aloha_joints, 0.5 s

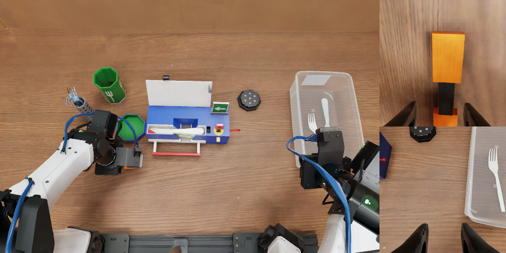R joints -34 51 56 -66 -22 -34, 209 -318 213, 57 5 -82, 9 -100 0, 29. L joints -10 88 47 -45 -1 80, 244 208 30, 4 0 -100, -100 1 -4, 40. Camera 53 -32 861, 35 1 -94, -1 -100 -1
[-0.166, 1.539, 0.823, -0.787, -0.011, 1.405, 0.43, -0.594, 0.890, 0.978, -1.157, -0.378, -0.591, 0.31]

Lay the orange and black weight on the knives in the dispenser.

[-0.169, 1.596, 0.798, -0.740, -0.006, 1.402, 0.44, -0.594, 0.890, 0.978, -1.157, -0.378, -0.590, 0.32]
